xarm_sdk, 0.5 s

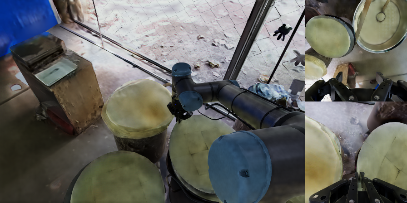R 542 -374 114, -8 -3 -100, -95 -31 9, 9. L 386 294 426, 49 0 -87, 1 100 1, 88. Camera 160 58 895, 54 -38 -75, -58 -82 0
right.set_servo_cartesian([542.2, -373.8, 114.3, 174.9, 0.1, -71.8])
right.set_gripper_position(89)
left.set_servo_cartesian([385.6, 294.3, 426.4, 179.4, 29.6, 179.3])
left.set_gripper_position(849)

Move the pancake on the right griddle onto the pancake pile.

right.set_servo_cartesian([571.3, -363.9, 239.5, 180.8, -0.3, -71.9])
right.set_gripper_position(1)
